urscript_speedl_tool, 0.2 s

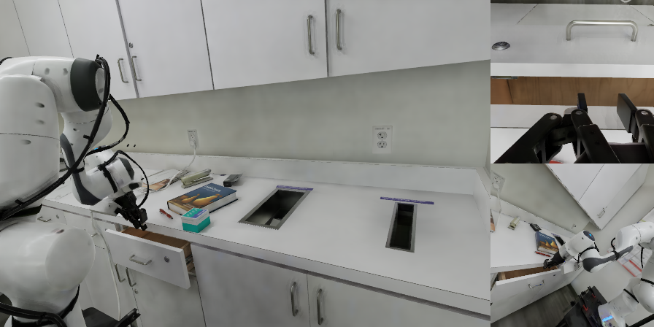R -467 493 987, 15 97 21, -86 2 51, 37. Camera 497, -3 28 96, 99 12 0

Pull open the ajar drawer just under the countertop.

speedl(in_tool([-0.003, -0.002, 0.117, 0.01, 0.00, -0.02]), a=5)
rq_move(149)
